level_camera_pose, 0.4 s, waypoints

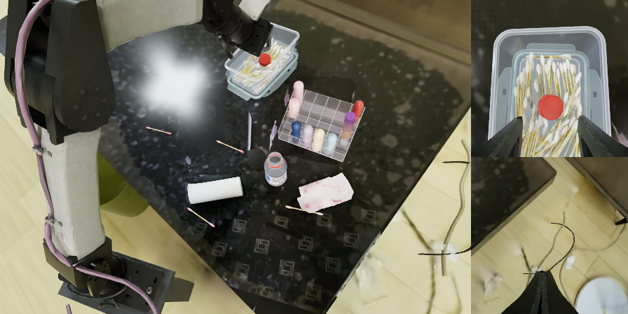R 412 346 182, 18 78 60, 98 -21 -2, 0. L -16 459 526, 36 82 44, 78 0 -63, 42. Camera 554, -14 88 45, 99 15 0
R603587296518578560598479498000 L496615381536582544578500437042

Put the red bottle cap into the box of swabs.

L492599376536582545578500437040
